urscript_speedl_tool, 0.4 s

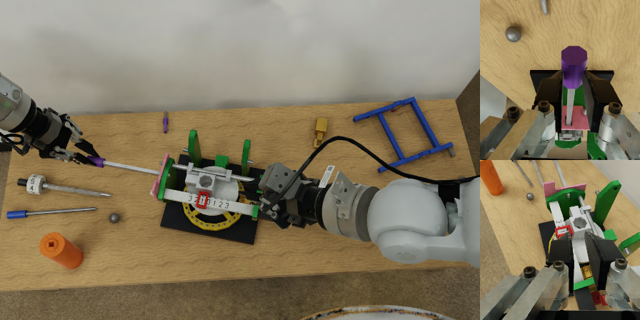R 10 746 281, -69 63 37, 45 -3 89, 17. L -301 872 393, 48 88 -8, 20 -2 98, 20. Camera 1214, 0 91 41, 100 0 0

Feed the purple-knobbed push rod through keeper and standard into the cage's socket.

speedl(in_tool([0.000, 0.000, 0.000, 0.00, 0.00, 0.00]), a=5) # right
rq_move(209) # right
speedl(in_tool([-0.017, -0.002, 0.010, 0.00, 0.00, 0.00]), a=5) # left
rq_move(255) # left
